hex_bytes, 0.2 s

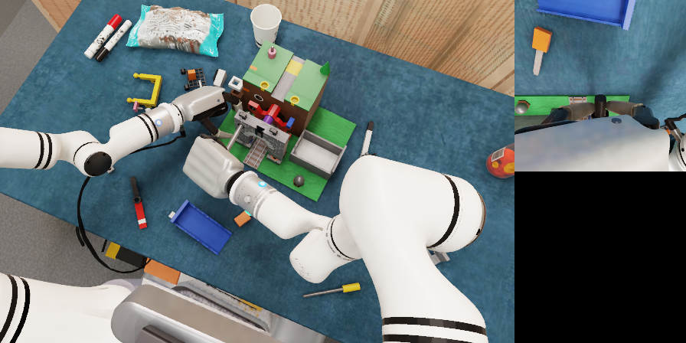R -83 668 215, 7 96 26, -89 -5 45, 13, tips -4 78 123, -2 116 129, -9 86 77, -27 86 72, -46 90 69. L -50 704 326, 67 64 -37, 49 0 87, 35, tips -2 67 135, 0 125 142, 10 86 85, 28 87 81, 46 93 78. Camera 767, 0 95 30, 100 0 0

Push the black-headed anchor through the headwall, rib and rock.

800800800800800800FFF8008008008008008008008008008008008008008008007F7808805800800800A76800800800800800800800800800800800800800800800
